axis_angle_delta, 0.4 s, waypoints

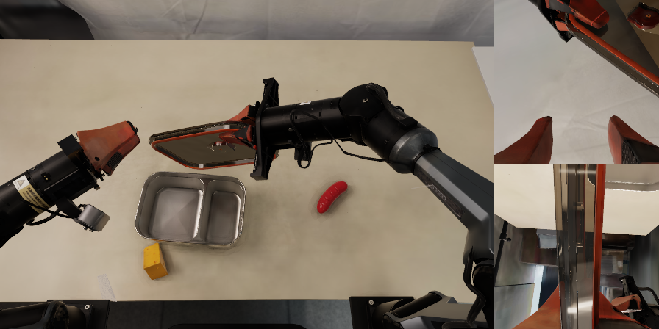R 283 -7 254, 19 85 -50, -98 14 -13, 10. L 246 137 305, 64 -77 -5, 21 23 -95, 40. Camera -16 -34 738, 45 0 -90, -1 -100 0

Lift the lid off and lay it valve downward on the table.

right position: 0.9 -0.3 0.5; rotation: -0.01 -0.45 -0.89 2.3; gripper: 0.0
left position: 0.0 0.0 0.0; rotation: -0.19 0.98 -0.05 0.1; gripper: 4.0
